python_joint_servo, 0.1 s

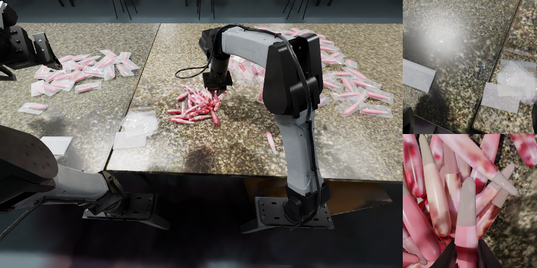R joints 29 131 116 -66 2 19, 425 -28 70, 15 5 -99, 18 -98 -2, 18. L joints 36 76 99 -84 6 11, 233 406 314, 46 19 -87, 39 -92 1, 98. Camera -90 0 548, 55 3 -83, 4 -100 -2
right.servo_j([0.511, 2.293, 2.032, -1.155, 0.034, 0.329])
right.gripper.move(0.018)
left.servo_j([0.627, 1.328, 1.736, -1.474, 0.113, 0.189])
left.gripper.move(0.098)

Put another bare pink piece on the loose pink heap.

right.servo_j([0.518, 2.360, 2.065, -1.136, 0.061, 0.357])
right.gripper.move(0.016)
